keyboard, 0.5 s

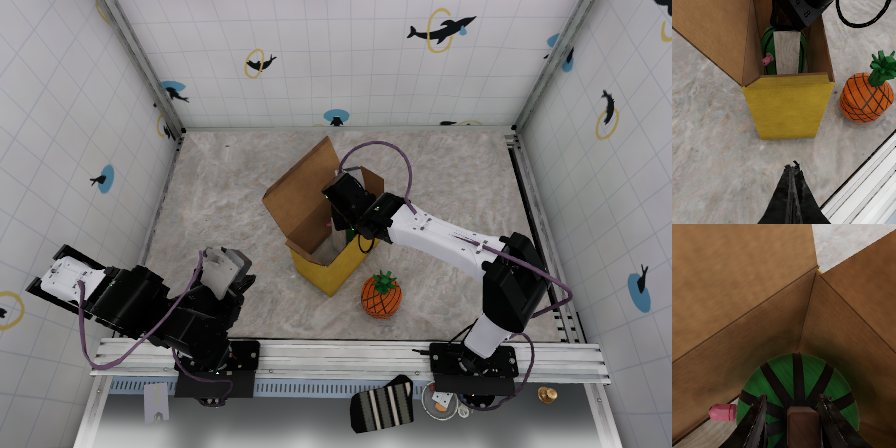R 8 763 489, -16 74 66, 97 0 23, 27. L -183 645 254, 54 58 61, 75 -1 -66, 0. Camera 946, -3 87 50, 100 3 0

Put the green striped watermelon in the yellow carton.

R> x10
